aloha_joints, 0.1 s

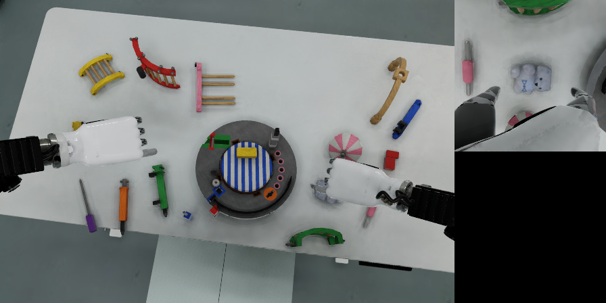R joints 90 -55 -38 93 -129 -25 18, 340 -221 17, 1 3 -100, 17 98 3, 86, tips -27 114 207, -27 209 204, -39 127 163, -60 130 156, -82 134 150. L joints -73 67 8 -98 124 18 -25, 361 212 111, 3 -9 -100, 27 -96 10, 61, tips 27 104 189, 28 197 197, 37 127 148, 58 132 142, 80 136 135. Camera 184 -1 773, 29 4 -96, 9 -100 -1
[-1.279, 1.171, 0.143, -1.703, 2.160, 0.308, -0.445, 0.67, 0.027, 0.104, 0.189, 0.028, 0.197, 0.197, 0.037, 0.127, 0.148, 0.058, 0.132, 0.142, 0.080, 0.136, 0.135, 1.569, -0.952, -0.660, 1.629, -2.249, -0.441, 0.315, 0.92, -0.027, 0.114, 0.207, -0.027, 0.209, 0.204, -0.039, 0.127, 0.163, -0.060, 0.130, 0.156, -0.082, 0.134, 0.150]

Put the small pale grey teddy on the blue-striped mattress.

[-1.279, 1.171, 0.143, -1.703, 2.160, 0.308, -0.445, 0.72, 0.027, 0.104, 0.189, 0.028, 0.197, 0.198, 0.037, 0.127, 0.148, 0.058, 0.132, 0.142, 0.080, 0.136, 0.135, 1.546, -0.917, -0.656, 1.587, -2.238, -0.459, 0.323, 0.98, -0.027, 0.114, 0.207, -0.027, 0.209, 0.205, -0.039, 0.127, 0.163, -0.060, 0.130, 0.156, -0.082, 0.134, 0.150]
